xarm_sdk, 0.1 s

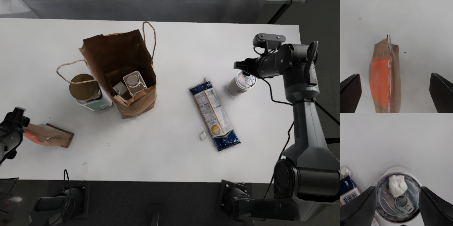R 445 -330 160, 25 -2 -97, -10 -99 0, 46. L 228 393 199, 28 37 -89, 92 -38 13, 69. Camera 194 -42 747, 17 -2 -99, 1 -100 2
right.set_servo_cartesian([444.7, -329.7, 160.0, -179.7, -14.6, -6.1])
right.set_gripper_position(390)
left.set_servo_cartesian([228.4, 392.6, 198.9, 171.6, -26.3, 71.3])
left.set_gripper_position(589)

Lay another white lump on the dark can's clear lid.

right.set_servo_cartesian([415.9, -307.6, 170.5, -178.6, -15.1, -12.9])
right.set_gripper_position(400)
left.set_servo_cartesian([228.5, 392.5, 199.0, 171.7, -26.3, 71.4])
left.set_gripper_position(591)
